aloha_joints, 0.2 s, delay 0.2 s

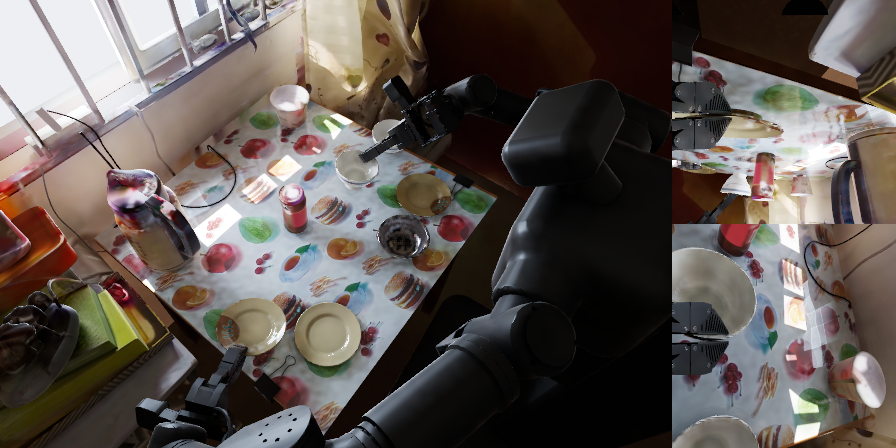R joints -10 -46 10 -122 -105 48 -55, 483 -204 94, 61 23 -76, 2 -96 -27, 7. L joints 65 109 22 -70 130 47 -51, 416 385 71, 31 -80 -52, 19 -48 86, 3. Camera 70 529 996, 32 -46 -82, -82 -57 0
[1.132, 1.911, 0.378, -1.215, 2.271, 0.822, -0.889, 0.03, -0.167, -0.799, 0.177, -2.125, -1.826, 0.833, -0.968, 0.07]

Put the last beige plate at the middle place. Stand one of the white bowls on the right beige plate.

[0.970, 1.721, 0.376, -1.449, 2.335, 0.797, -0.581, 0.00, -0.157, -0.802, 0.168, -2.134, -1.827, 0.830, -0.966, 0.00]
